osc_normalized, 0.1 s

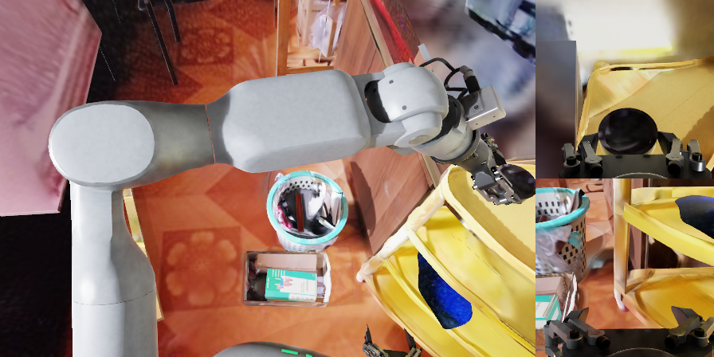R 307 -210 242, 82 13 -56, 15 -99 -1, 97. L 489 -261 733, 15 -78 -60, -98 -20 1, 68. Camera 108 66 1246, 49 12 -86, 24 -97 0

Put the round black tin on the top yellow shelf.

[0.000, 0.000, 0.000, 0.000, 0.000, 0.000, -1.00, -0.005, -0.014, -0.009, 0.002, -0.001, -0.006, 0.45]
